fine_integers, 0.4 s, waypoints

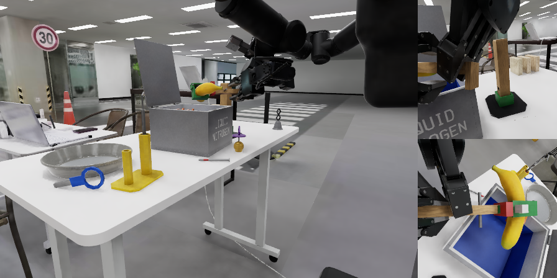R 402 36 203, 9 58 -81, 77 -56 -32, 16. L 417 66 205, 90 -32 -29, -24 19 -95, 39. Camera -48 826 240, 59 -78 -23, -80 -60 0
40162,3648,20257,-23473,-10682,-4534,1614,41707,6621,20512,-11018,17496,-12031,3942

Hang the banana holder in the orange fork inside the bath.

40151,3649,20260,-23468,-10683,-4531,0,42012,6628,20474,-10974,17471,-12013,3633
